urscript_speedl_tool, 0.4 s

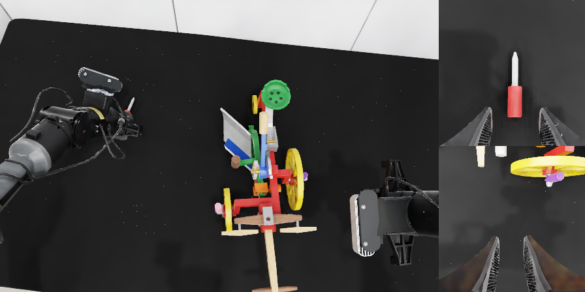R 228 635 139, -28 93 24, -5 -27 96, 19. L -206 765 359, 15 87 48, 95 0 -30, 38. Camera 800, 0 93 36, 100 0 0

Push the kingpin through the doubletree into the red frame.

speedl(in_tool([0.000, 0.000, 0.000, 0.00, 0.00, 0.00]), a=5) # right
rq_move(208) # right
speedl(in_tool([-0.003, -0.002, 0.032, 0.00, 0.00, 0.00]), a=5) # left
rq_move(161) # left
